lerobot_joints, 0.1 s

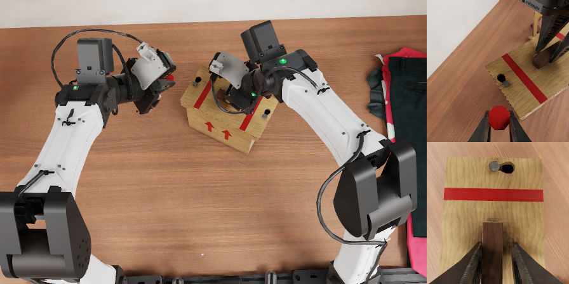R joints 22 113 95 -47 -17 -35, 422 -22 155, 27 43 -86, 87 -50 2, 28. L joints -3 99 74 -25 40 44, 436 117 202, 46 -68 -58, -86 -50 -9, 16. Camera 24 31 896, 36 -1 -93, -4 -100 0
{"right_j1.pos": 21.8, "right_j2.pos": 113.5, "right_j3.pos": 95.4, "right_j4.pos": -47.3, "right_j5.pos": -17.2, "right_j6.pos": -34.8, "right_grip.pos": 30, "left_j1.pos": -3.4, "left_j2.pos": 99.3, "left_j3.pos": 74.5, "left_j4.pos": -24.7, "left_j5.pos": 40.0, "left_j6.pos": 43.7, "left_grip.pos": 18}

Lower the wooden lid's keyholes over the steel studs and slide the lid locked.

{"right_j1.pos": 21.9, "right_j2.pos": 110.6, "right_j3.pos": 96.0, "right_j4.pos": -48.9, "right_j5.pos": -17.7, "right_j6.pos": -34.1, "right_grip.pos": 36, "left_j1.pos": -3.7, "left_j2.pos": 99.4, "left_j3.pos": 79.3, "left_j4.pos": -24.2, "left_j5.pos": 39.2, "left_j6.pos": 43.2, "left_grip.pos": 0}
